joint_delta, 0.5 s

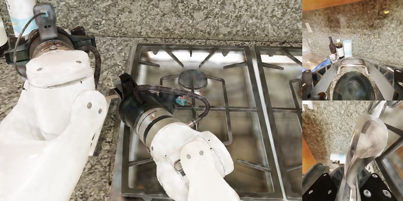R joints -58 -98 82 -75 80 16 -28, 724 -2 99, 92 34 -19, -10 -26 -96, 15. L joints 33 -84 -57 -78 -55 46 59, 735 116 229, 93 16 -32, 16 -99 -1, 69. Camera 96 11 662, 71 -10 -69, -14 -99 0

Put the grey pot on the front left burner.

R532489508461514513428485 L463512518502447499530459
